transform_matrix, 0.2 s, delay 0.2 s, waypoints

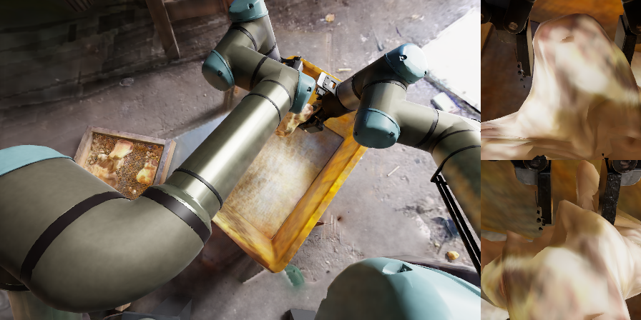R 670 -187 310, 6 42 -91, 93 -35 -10, 60. L 702 -111 323, -22 -35 -91, -93 35 9, 31. Camera 353 -44 967, 25 8 -96, 7 -100 -6
right matrix: 0.357 0.932 0.063 0.670 0.839 -0.350 0.416 -0.187 0.409 -0.096 -0.907 0.310; gripper: 0.060
left matrix: -0.288 -0.932 -0.219 0.702 -0.871 0.350 -0.346 -0.111 0.399 0.091 -0.912 0.323; gripper: 0.031

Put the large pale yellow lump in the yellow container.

right matrix: 0.374 0.925 0.073 0.671 0.829 -0.369 0.421 -0.197 0.416 -0.097 -0.904 0.285
left matrix: -0.324 -0.916 -0.236 0.708 -0.858 0.389 -0.335 -0.126 0.399 0.094 -0.912 0.298; gripper: 0.030
